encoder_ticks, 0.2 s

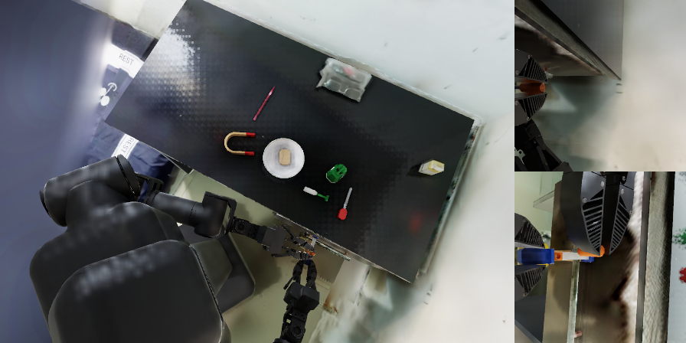R joints 35 -36 6 -136 -15 36 12, 316 -157 -110, 62 48 -62, 61 -79 0, 18. L joints 13 18 -41 -115 -1 11 -6, 335 -121 -46, 63 -76 -18, -77 -64 -1, 10. Camera 228 19 808, 11 19 -98, 87 -49 0
2445,1637,2118,498,1873,2463,2188,18,2193,2256,1581,740,2039,2172,1978,10

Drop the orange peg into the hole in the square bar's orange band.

2445,1637,2118,498,1873,2463,2188,0,2167,2268,1561,763,2064,2160,1998,0
